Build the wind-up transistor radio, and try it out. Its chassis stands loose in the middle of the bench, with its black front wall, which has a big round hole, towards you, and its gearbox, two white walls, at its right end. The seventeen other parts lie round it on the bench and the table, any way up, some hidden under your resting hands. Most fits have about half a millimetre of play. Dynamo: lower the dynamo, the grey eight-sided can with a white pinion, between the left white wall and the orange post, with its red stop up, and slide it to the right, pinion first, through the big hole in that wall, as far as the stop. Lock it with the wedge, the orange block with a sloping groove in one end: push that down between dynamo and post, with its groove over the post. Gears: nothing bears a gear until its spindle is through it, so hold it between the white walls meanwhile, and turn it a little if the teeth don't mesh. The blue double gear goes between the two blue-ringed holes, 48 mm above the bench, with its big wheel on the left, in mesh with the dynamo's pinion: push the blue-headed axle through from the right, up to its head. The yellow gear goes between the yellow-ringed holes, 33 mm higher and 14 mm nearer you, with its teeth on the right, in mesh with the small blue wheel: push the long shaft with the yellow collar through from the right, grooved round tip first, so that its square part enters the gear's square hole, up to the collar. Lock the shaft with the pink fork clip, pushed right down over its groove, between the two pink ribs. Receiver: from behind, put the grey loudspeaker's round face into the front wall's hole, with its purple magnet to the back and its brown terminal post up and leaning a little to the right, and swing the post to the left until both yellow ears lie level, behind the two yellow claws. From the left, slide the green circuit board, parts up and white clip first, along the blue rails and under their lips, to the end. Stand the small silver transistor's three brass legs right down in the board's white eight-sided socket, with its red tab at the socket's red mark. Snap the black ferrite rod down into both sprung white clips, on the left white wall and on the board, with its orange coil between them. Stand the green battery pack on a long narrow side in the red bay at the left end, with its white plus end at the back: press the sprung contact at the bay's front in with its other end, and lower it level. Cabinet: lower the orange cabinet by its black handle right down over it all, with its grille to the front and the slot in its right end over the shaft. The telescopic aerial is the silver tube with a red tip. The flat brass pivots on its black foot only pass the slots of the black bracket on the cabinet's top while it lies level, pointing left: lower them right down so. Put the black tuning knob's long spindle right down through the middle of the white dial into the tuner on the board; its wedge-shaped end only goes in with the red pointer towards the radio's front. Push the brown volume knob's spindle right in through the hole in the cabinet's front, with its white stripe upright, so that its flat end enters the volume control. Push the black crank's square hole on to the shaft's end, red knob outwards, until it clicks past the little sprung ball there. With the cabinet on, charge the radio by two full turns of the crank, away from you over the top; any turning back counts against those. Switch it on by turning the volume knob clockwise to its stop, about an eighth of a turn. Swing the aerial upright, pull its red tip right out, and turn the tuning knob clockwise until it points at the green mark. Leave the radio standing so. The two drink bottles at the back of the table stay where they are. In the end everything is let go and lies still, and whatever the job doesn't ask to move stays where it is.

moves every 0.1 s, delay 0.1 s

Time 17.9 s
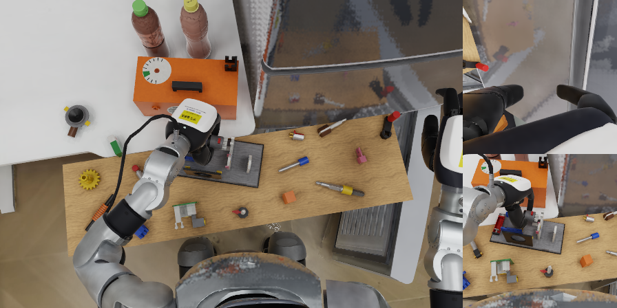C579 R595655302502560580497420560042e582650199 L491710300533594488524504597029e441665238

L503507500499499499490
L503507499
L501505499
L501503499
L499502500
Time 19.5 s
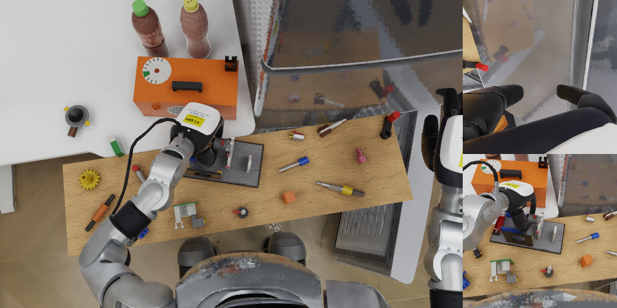C579 R595655302502560580497420560041e582650199 L492715300534593488523504597029e443667237

L499502500
hold
hold
L500504499
L500506499
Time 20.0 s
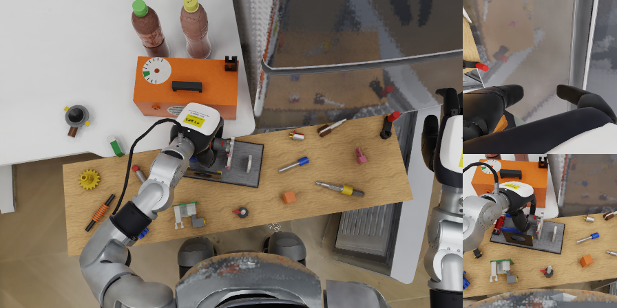C579 R595655302502560580497420560041e582650199 L492716300534593488523504597029e443667237

L500506500
L500506500
L501507500
L501505499
L501503499
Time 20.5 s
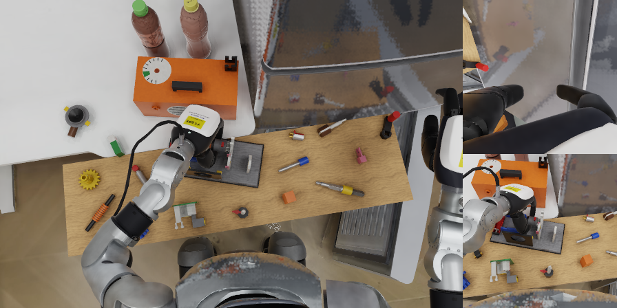C579 R595655302502560580497420560041e582650199 L492719300534593488523504597029e444668237

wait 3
L502500499
L504500499
L503500499
hold
hold
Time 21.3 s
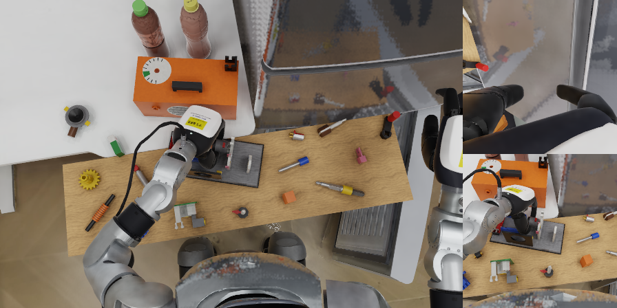C579 R595655302502560580497420560041e582650199 L493719300533593488523504597029e444668237

hold
L504499499
L507499498499500499490
L508499498
L506499499
L503499499
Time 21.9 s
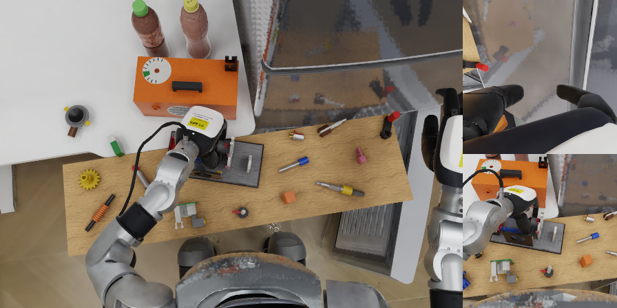C579 R595655302502560580497420560041e582650199 L494719300534593487523505597029e445669237

L502499500
hold
L504499499
L507498499
L506498499
L505498499
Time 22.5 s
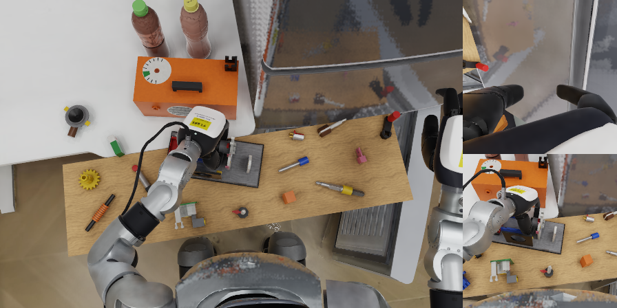C579 R595655302502560580497420560041e582650199 L495719299534593487522505597029e446669237

L504498499
L504498499
L504498499
L504498499
L504499499
L503499499
L502499500
L502499500
L502499500
